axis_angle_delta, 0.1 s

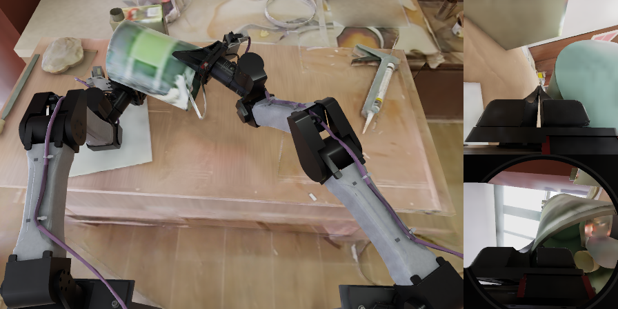R 544 152 245, 49 83 28, 16 23 -96, 6. L 612 271 96, 90 -42 9, -17 -14 98, 0. Camera -28 3 759, 49 2 -87, 2 -100 -1

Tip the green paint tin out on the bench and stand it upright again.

right position: 0.0 -0.2 -3.8; rotation: 0.68 0.63 -0.38 4.7; gripper: 0.0
left position: -0.1 0.1 -0.2; rotation: 0.94 -0.35 0.01 2.6
